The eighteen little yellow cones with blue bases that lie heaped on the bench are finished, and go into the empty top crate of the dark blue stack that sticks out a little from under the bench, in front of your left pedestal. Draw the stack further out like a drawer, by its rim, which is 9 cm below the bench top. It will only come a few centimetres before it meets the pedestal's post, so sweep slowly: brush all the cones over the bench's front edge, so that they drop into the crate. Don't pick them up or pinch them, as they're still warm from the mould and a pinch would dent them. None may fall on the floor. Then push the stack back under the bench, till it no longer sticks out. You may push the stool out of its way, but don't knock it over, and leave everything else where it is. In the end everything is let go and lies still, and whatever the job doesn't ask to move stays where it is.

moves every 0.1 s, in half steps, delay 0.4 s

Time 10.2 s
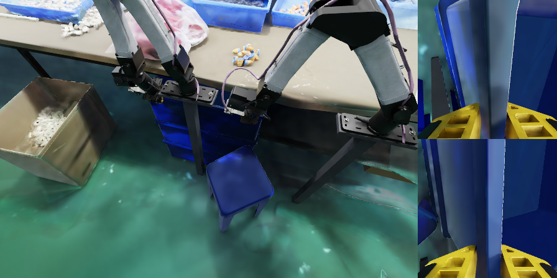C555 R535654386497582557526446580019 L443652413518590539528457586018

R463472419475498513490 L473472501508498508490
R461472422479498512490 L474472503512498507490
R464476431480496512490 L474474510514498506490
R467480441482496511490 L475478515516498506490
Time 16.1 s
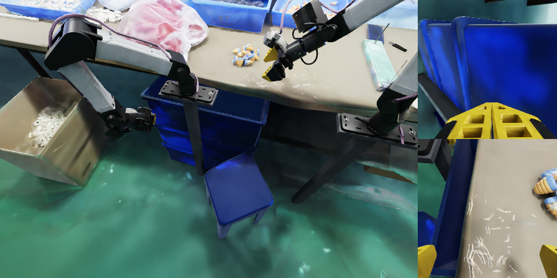C555 R549612406427566518524499597094 L432667396522571567524430567000

R537516594508508506500 L508490506507500496500
R535518586506506507500 L505496503
R533518588504504507500
R536522606503502512500
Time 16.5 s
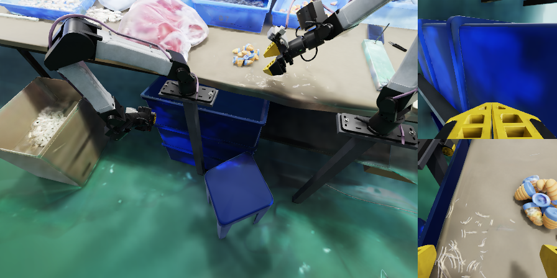C555 R551612417419557516520500598094 L432666397523568569523427564000

R540524589503508503500
R539528580501506504500
R536532577499506504500
R533536574499506502500
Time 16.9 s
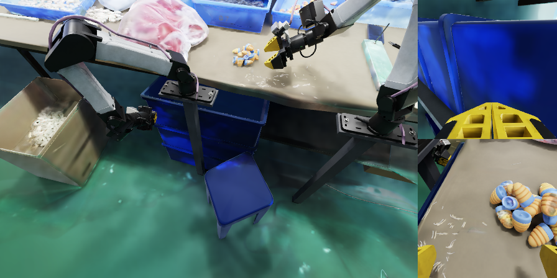C555 R553612428413547514516500599094 L433665398524566571522425563000

R540546568496510499500
R537548558496510499500
R529544550497510497500
R526550540498512492500
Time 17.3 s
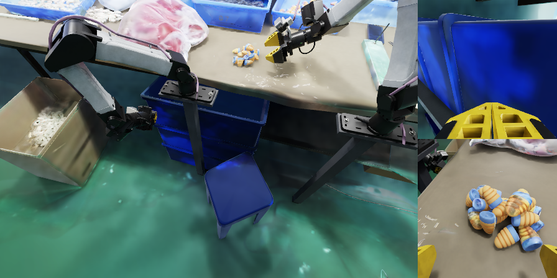C555 R556613438409539512513500599094 L433665398524566571522425563000

R524552533497514488500
R523552531499514488500
R524548533498516486500
R524546533498516486500
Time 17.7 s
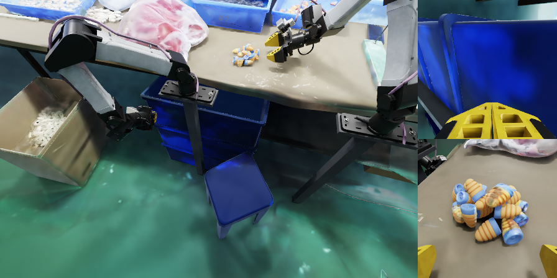C555 R558617442407534509511502599094 L433665398524566571522425563000

R526546532498518486500
R526550532496518487500
R525552530496518485500
R525554530494518485500
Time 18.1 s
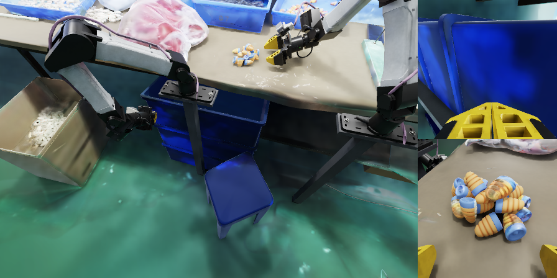C555 R558619442406534509510501600094 L433665398524566571522425563000

R527548530494518485500
R525544530494518485500
R525538530494518485500
R525536530494518485500
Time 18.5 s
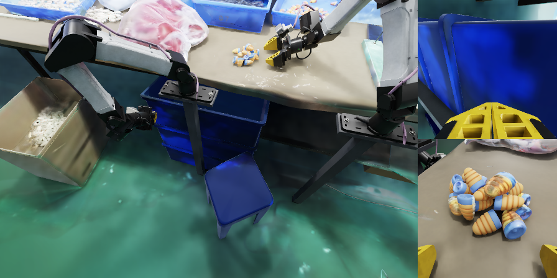C555 R558621442406533509509500600094 L433665398524566571522425563000

R527538530494518485500
R525538530494518485500
R524536526494516485500
R519530522494514487500
R514524513494512487500
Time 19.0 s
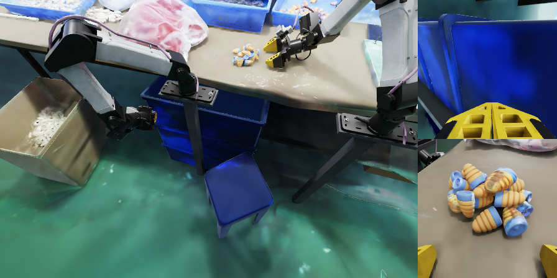C555 R558622442406533509510500600094 L433665398524566571522425563000

R510522506495510489500
R509520502495508491500
R506518500494506493500
R506518500494506493500
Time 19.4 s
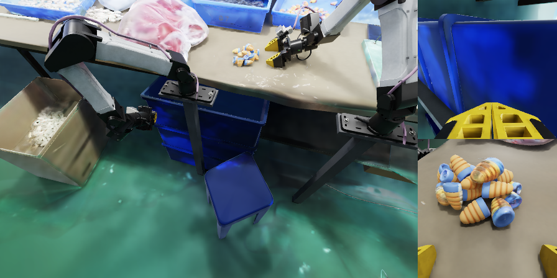C555 R560624445407536513514500599094 L433665398524566571522425563000

R506518500494506493500
R506516498496504495500
R506516498496504495500
R506516498496504495500
R506516498496504495500
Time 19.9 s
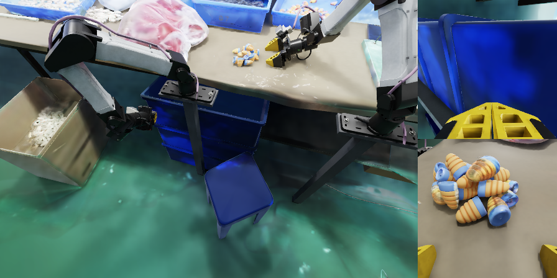C555 R560624446408536514514500599094 L433665398524566571522425563000

R506516498496504495500
R506516498496504495500
R506516498496504495500
R506516498496504495500
R501512498496504495500
R499506498496504495500
R490502501496504495500
R480500502496502495500
R464504504496502495500
R449508504
R432512503496496499500
R425514500496492501500
R423514499496492501500
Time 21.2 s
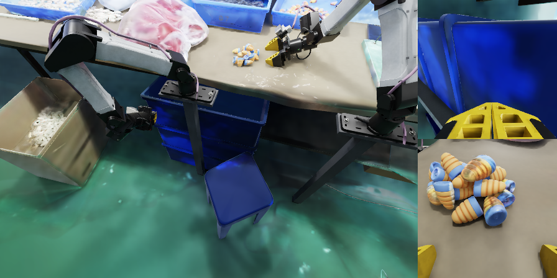C555 R559624447409538516517500599094 L433665398524567571522425563000

R426514494496492499500
R428514489496494499500
R432514486496494499500
R438516478496494499500
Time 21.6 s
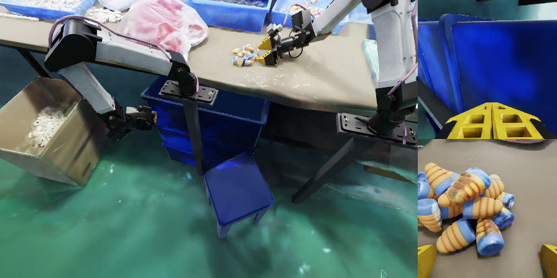C555 R550624450409539514516500599094 L433665398524567571522425563000

R442516473496496499500
R448518463
R452518455
R459508445
